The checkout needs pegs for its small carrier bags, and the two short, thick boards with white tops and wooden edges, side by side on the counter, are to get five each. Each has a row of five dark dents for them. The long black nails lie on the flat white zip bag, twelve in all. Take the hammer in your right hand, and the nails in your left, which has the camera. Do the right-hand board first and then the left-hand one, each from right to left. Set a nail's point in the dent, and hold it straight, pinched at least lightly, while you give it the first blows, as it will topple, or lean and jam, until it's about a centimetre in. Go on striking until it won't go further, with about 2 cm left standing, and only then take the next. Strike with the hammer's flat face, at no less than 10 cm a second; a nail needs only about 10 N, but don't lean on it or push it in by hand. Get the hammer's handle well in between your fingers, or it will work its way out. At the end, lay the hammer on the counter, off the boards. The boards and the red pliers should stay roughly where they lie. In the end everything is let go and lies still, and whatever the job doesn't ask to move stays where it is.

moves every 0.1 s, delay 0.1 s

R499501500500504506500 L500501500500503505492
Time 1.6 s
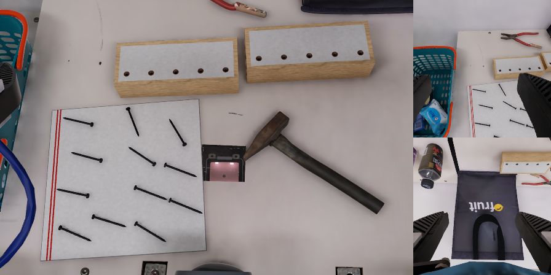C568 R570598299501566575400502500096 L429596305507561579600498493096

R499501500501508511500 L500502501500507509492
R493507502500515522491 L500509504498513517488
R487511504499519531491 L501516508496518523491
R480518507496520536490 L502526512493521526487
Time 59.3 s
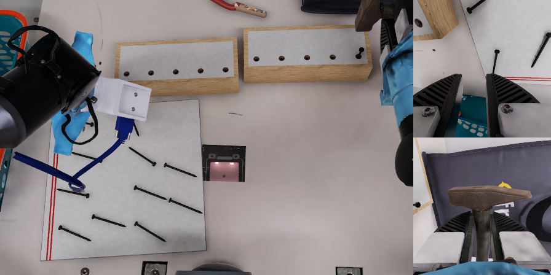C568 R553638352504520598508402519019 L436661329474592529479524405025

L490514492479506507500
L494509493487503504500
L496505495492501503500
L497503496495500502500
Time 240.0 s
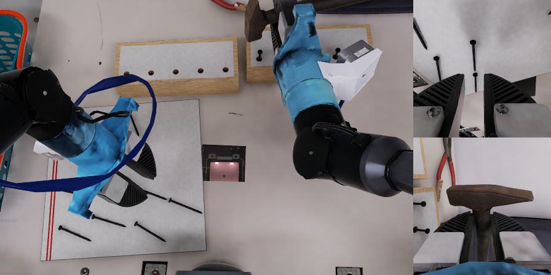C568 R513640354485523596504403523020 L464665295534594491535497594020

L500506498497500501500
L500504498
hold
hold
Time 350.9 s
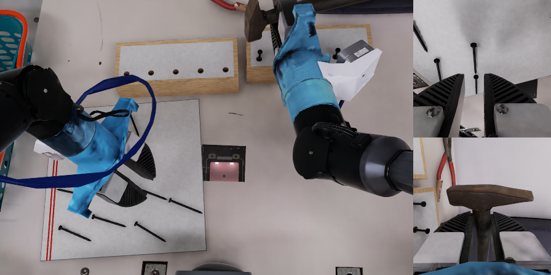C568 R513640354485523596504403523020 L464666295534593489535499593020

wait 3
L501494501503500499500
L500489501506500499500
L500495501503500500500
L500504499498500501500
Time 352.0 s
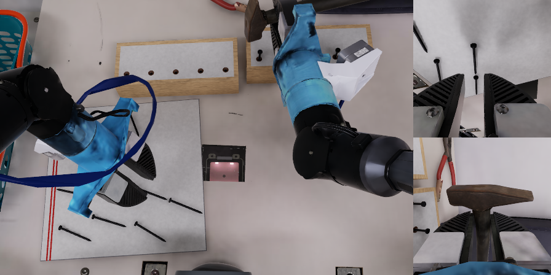C568 R513640354485523596504403523020 L464666296534593488535499593020

hold
L500494500503500499500
L500489501506500499500
L500495500502500500500
L500505499498500501500
L500507498497500501500
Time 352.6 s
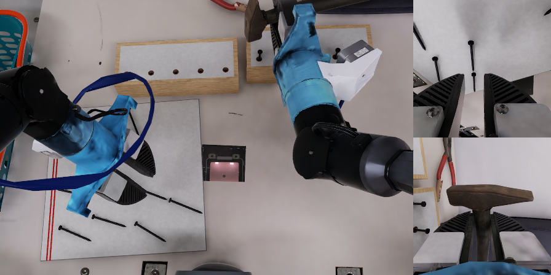C568 R513640354485523596504403523020 L464665296535593491535496594020

L500504499
L500501500
hold
hold
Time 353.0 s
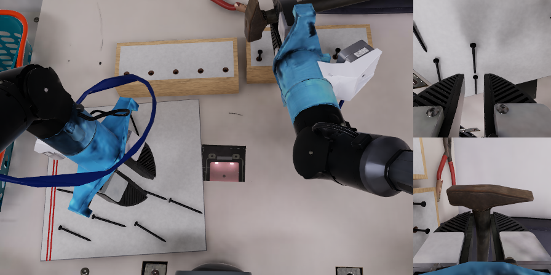C568 R513640354485523596504403523020 L464666296534593488535499594020

L500495500503500499500
L500490500506500499500
L500496500502500500500
L500505498498500501500
L499507498497500501500
L499505498
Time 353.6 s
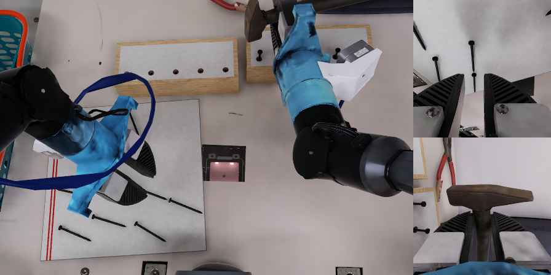C568 R513640354485523596504403523020 L464665296534593490535498594020

L499502499
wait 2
L499496500503500499500
L500490500505500499500
L499496500502500500500
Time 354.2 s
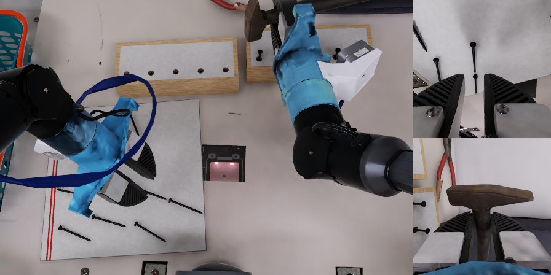C568 R513640354485523596504403523020 L464665296534593489535498594020

L499505499498500501500
L499506499497501501500
L499505499
hold
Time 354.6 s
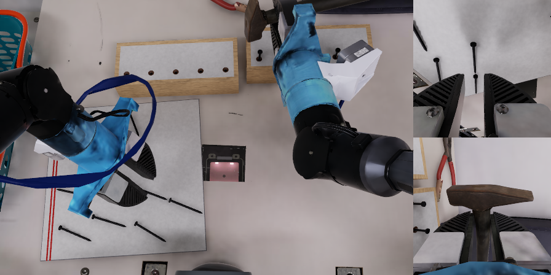C568 R513640354485523596504403523020 L464666295534593488535499594020

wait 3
L500494501503500499500
L500489501506500498500
L500495501503500499500
L500504499498500501500
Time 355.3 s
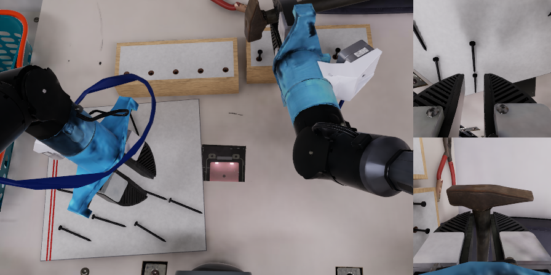C568 R513640354485523596504403523020 L464665296534593490535497594020

L499506498497499501500
L499504499
hold
hold
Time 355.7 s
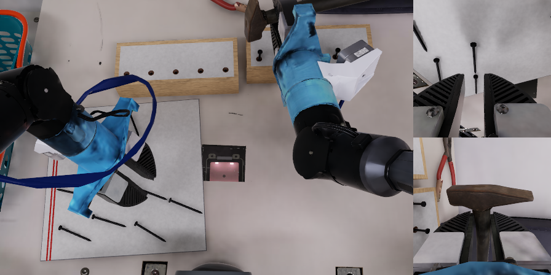C568 R513640354485523596504403523020 L464666296534593489535499594020

hold
L500495500503500499500
L500490500505500499500
L500496500502500499500
L499505499498500501500
L499506498497500501500
L500505499
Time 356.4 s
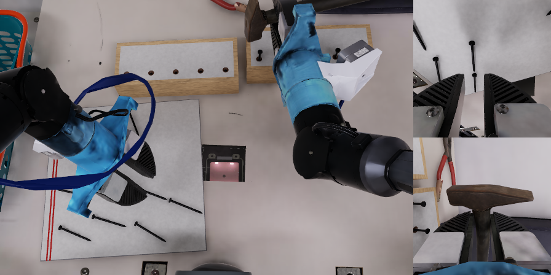C568 R513640354485523596504403523020 L464665296534593489535498593020

hold
hold
hold
hold
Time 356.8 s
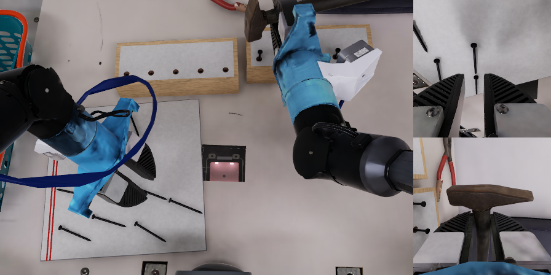C568 R513640354485523596504403523020 L464666295534593488535499593020

R500496500
R499492500501500501490
R499493500
R499494500
R506536495495501499490
R512578490488502497490
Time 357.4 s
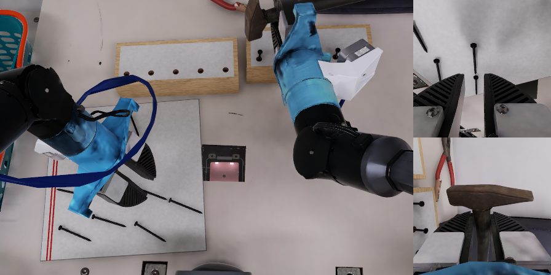C568 R513640354485522596504403523020 L464666296534593488535499594020

R505532496495501499490
R496470502503498501490
R493455504506498500490
R496465504506499500490
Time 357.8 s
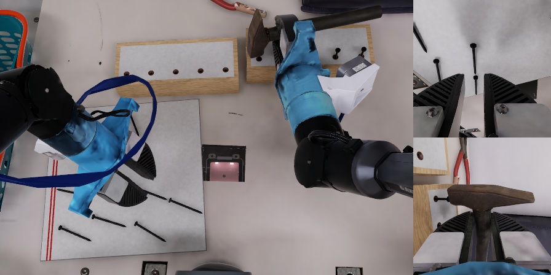C568 R514646353485526595504404527020 L464666296534593488535499594020

R500486502
hold
hold
hold
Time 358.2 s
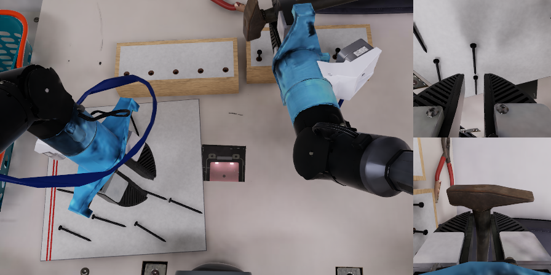C568 R513640354484521596504403522020 L464666296534593488535499594020

hold
hold
hold
L499506500
L499512501
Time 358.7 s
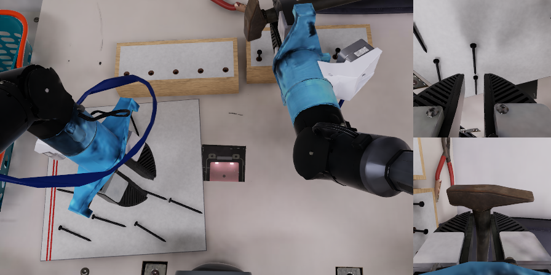C568 R513640354485522596504403523020 L464666296534593488535499594020

L499519500499500501494
L499522500499501501494
L499520499499501500494
L500517499
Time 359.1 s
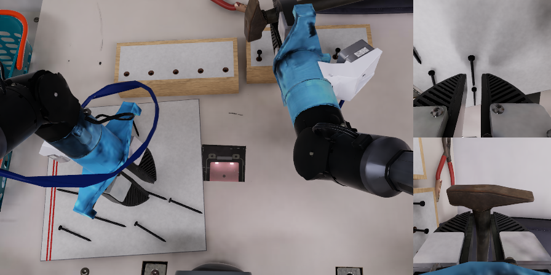C568 R513640354485522596504403523020 L463672296532594488535500594014

L501511498
L500507498
L500503498
L500503497
